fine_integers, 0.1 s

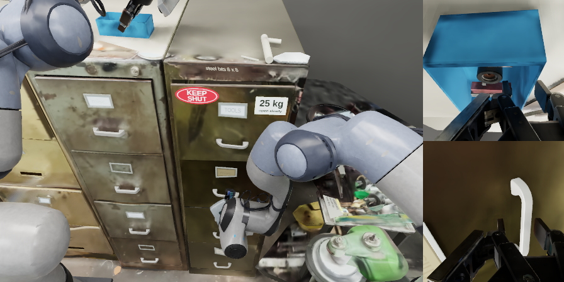R 517 2 878, 91 6 -41, -41 16 -90, 42. L 729 366 1496, 10 61 -79, -99 10 -6, 36. Camera -192 37 1828, 74 3 -67, 4 -100 0
51660,152,87793,-13897,15656,-8322,4193,72858,36621,149613,-17402,18804,5408,3604

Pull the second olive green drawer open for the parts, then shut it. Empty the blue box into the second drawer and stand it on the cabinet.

51479,274,87294,-13877,15749,-8344,4281,72858,36612,149616,-17406,18806,5404,3568
